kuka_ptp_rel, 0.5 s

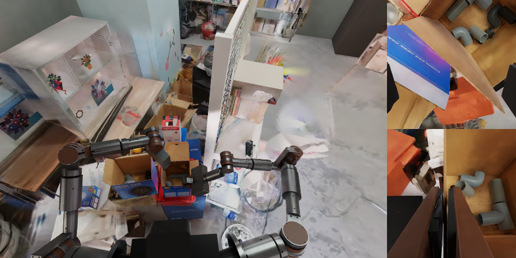R joints -15 57 18 -111 81 55 -1, 335 -38 433, 4 72 -69, 100 -2 3, 3. L joints -39 85 25 -78 -132 81 -27, 429 97 531, 1 1 -100, -72 -70 -2, 72. Camera -72 -57 1453, 62 -4 -78, -6 -100 0

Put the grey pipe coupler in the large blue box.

R: GRIP(0.0)
L: PTP_REL {A1 -0.92, A2 14.48, A3 7.25, A4 16.23, A5 -10.59, A6 0.62, A7 -34.32}
